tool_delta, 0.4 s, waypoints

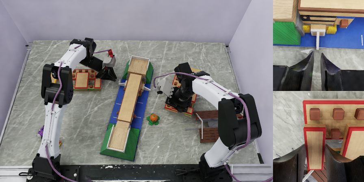R 228 916 478, -19 98 11, 34 -4 94, 31. L -79 911 633, 86 48 -18, -20 -1 -98, 11. Camera 974, 3 85 52, 100 -3 0

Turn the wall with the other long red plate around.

R507493513503505495469 L500500500500500500501
